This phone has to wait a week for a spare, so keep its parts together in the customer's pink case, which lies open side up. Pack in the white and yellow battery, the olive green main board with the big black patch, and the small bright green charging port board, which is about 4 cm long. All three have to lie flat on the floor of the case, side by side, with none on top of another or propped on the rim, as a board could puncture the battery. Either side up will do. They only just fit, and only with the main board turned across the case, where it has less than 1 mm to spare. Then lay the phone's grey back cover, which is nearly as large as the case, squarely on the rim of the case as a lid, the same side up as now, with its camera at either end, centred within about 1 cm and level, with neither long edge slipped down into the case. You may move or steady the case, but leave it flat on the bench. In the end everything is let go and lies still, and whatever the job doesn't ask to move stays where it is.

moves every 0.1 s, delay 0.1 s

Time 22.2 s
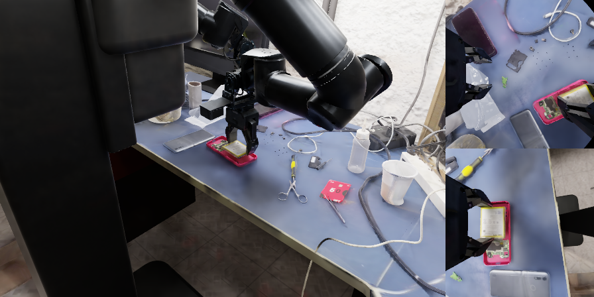C530 R518624461500600500438500578072e556553386 L520616520500600500402500481053e448519533

hold
hold
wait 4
R499503500
R499505499
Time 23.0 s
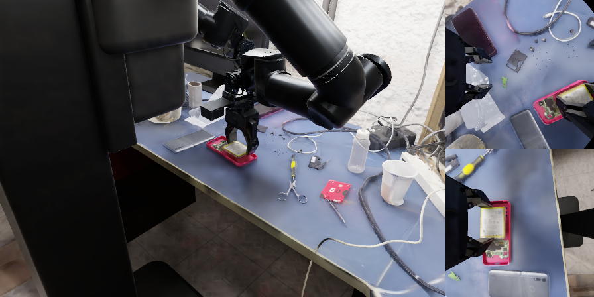C530 R518624462500600500437500577072e556553387 L520616520500600500402500481053e448519533

R499506499
R499507499
R499507499
R499507499
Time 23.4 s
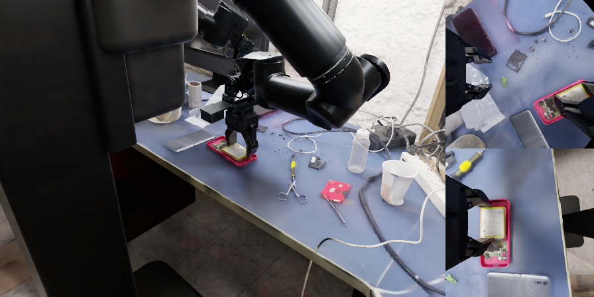C530 R518627462500600500437500577072e556553387 L520616520500600500402500481053e448519533

R499506499
R499504499
R496502503
R494501507
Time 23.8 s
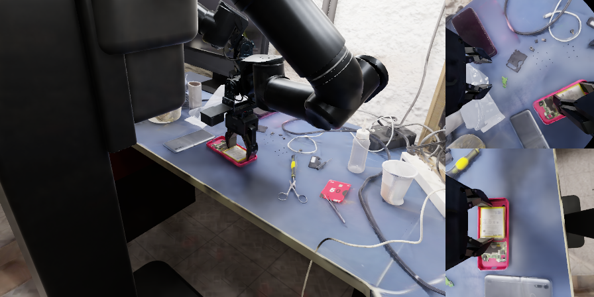C530 R518628462500600500437500577072e555553388 L520616520500600500402500481053e448519533

R493501508
R495500507
R497500504500501500514
R499500501500501500508
